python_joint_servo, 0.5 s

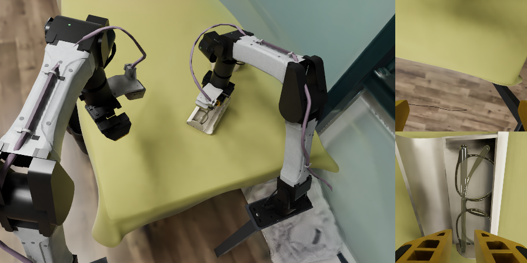R joints 12 119 98 -71 0 -117, 384 -228 79, -2 0 -100, 77 63 -2, 18. L joints -28 105 113 -93 8 47, 297 129 222, 2 -15 -99, -96 -27 3, 93. Camera -106 176 780, 45 -36 -82, -37 -91 19
right.servo_j([0.207, 2.069, 1.718, -1.241, 0.007, -2.043])
right.gripper.move(0.018)
left.servo_j([-0.485, 1.841, 1.970, -1.616, 0.137, 0.814])
left.gripper.move(0.093)

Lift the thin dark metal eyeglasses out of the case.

right.servo_j([0.202, 2.086, 1.654, -1.161, 0.006, -2.047])
right.gripper.move(0.017)
left.gripper.move(0.094)
